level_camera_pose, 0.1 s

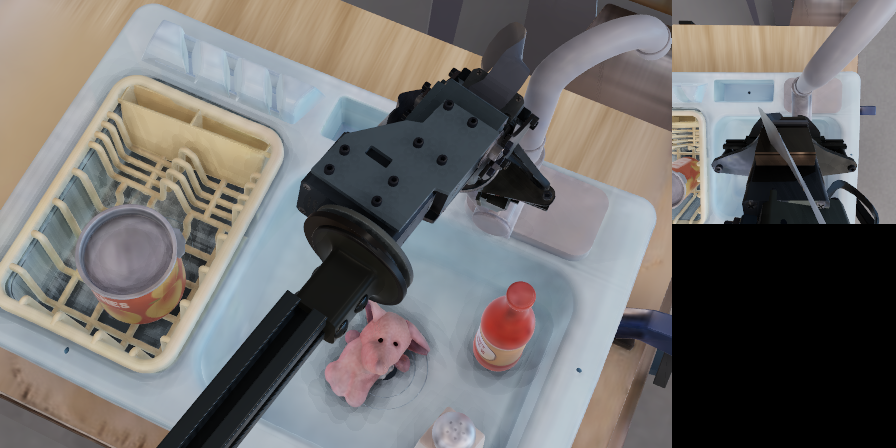R 76 573 282, 14 94 32, 91 0 -42, 23. Camera 708, 0 92 40, 100 0 0
R519643320514594532591500458023

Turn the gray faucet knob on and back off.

R522644319514594531590501456022
